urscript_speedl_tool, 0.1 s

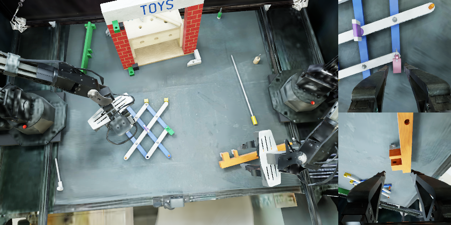R 219 740 103, -39 90 17, 14 24 -96, 43. L -173 790 221, 20 95 -25, -77 0 -64, 24. Camera 818, -1 95 32, 100 1 0

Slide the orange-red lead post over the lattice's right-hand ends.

speedl(in_tool([0.041, 0.016, -0.010, -0.01, -0.03, -0.18]), a=5) # right
rq_move(73) # right
speedl(in_tool([0.000, 0.000, 0.000, 0.00, 0.00, 0.00]), a=5) # left
rq_move(146) # left
